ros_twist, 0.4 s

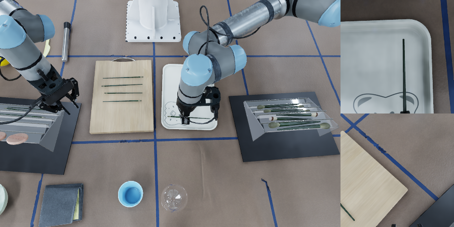R 510 -292 115, 19 20 -96, 68 -73 -1, 32. L 520 100 42, 0 -1 -100, 100 -9 0, 3. Camera 847 -13 808, -40 8 -91, 6 100 6

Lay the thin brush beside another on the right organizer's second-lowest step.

right_twist: {linear: {x: 0.012, y: 0.159, z: 0.178}, angular: {x: 0.38, y: 0.72, z: -0.64}}
right_gripper: {position: 0.032}
left_twist: {linear: {x: 0.000, y: 0.000, z: 0.000}, angular: {x: 0.00, y: 0.00, z: 0.00}}
left_gripper: {position: 0.000}
